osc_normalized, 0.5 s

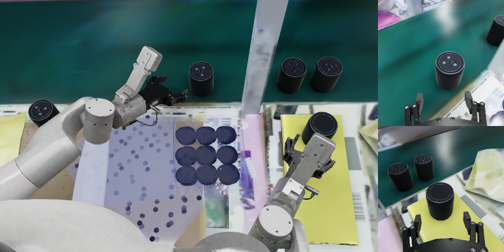R 314 -432 127, 79 -50 -36, -53 -85 0, 70. L 505 -107 100, 68 -54 -49, -61 -79 1, 70. Camera -4 -201 853, 46 6 -89, 2 -100 -5

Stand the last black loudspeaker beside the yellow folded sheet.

[0.000, 0.000, 0.000, 0.000, 0.000, 0.000, -1.00, 0.058, -0.136, -0.001, 0.012, 0.007, -0.048, -1.00]
